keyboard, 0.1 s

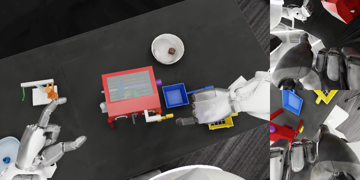R 182 796 172, -16 98 13, 98 17 -4, 70, tips -61 -54 201, -56 -134 201, -24 -75 100, -4 -78 94, 14 -85 84. L -156 666 133, 86 14 50, -45 -27 85, 91, tips -62 47 199, -64 155 198, -22 76 100, -2 78 94, 15 87 84. Camera 964, 0 95 31, 100 0 0

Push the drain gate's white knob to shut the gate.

R> d8 r13 w5 z22 thumb -1 4 -1 index -2 -5 -1 L> z2
